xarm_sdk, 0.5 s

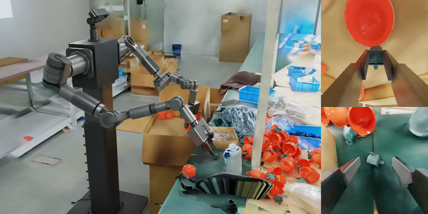R 790 -249 346, 64 -2 -77, -4 -100 -1, 57. L 510 283 229, -16 7 -98, -37 -93 -1, 21. Camera 1031 -1676 1093, -32 88 -34, 94 34 0
right.set_servo_cartesian([790.2, -248.5, 345.9, -179.4, -39.6, -2.5])
right.set_gripper_position(604)
left.set_servo_cartesian([509.7, 283.2, 229.0, -179.6, 10.3, -21.7])
left.set_gripper_position(222)

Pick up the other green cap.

right.set_servo_cartesian([791.0, -248.4, 347.5, -178.9, -39.7, -2.3])
right.set_gripper_position(598)
left.set_servo_cartesian([508.7, 283.2, 225.9, -179.7, 10.4, -21.7])
left.set_gripper_position(109)
